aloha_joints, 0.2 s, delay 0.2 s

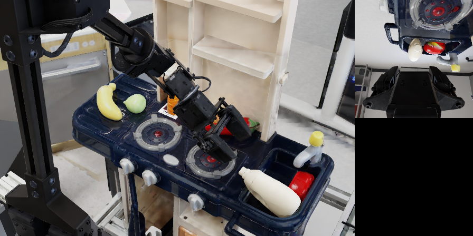R joints 9 7 39 -58 63 -54, 269 -81 89, 10 -76 -65, 99 16 -3, 50. Camera -167 -299 550, 61 45 -65, 59 -81 0
[0.152, 0.129, 0.673, -1.018, 1.094, -0.942, 0.98]

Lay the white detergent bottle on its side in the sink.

done
